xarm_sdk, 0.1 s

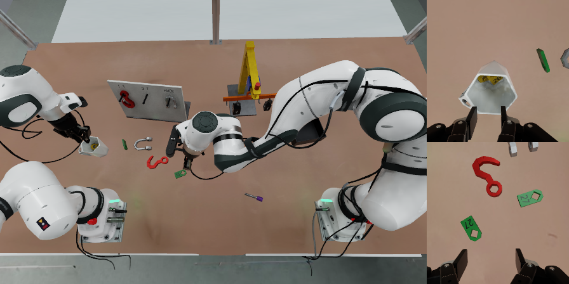R 189 138 110, 0 27 -96, 98 -17 -5, 67. L 258 590 153, -22 1 -98, -5 -100 0, 35. Camera -53 19 935, 36 1 -93, -1 -100 -1
right.set_servo_cartesian([188.7, 138.4, 110.3, -177.2, -15.2, 79.2])
right.set_gripper_position(644)
left.set_servo_cartesian([257.7, 589.6, 153.5, -180.0, 12.7, -3.0])
left.set_gripper_position(336)

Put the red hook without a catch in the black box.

right.set_servo_cartesian([195.3, 196.9, 78.5, -178.3, -12.8, 78.0])
right.set_gripper_position(649)
left.set_servo_cartesian([257.7, 589.5, 153.5, -180.0, 12.8, -3.0])
left.set_gripper_position(342)
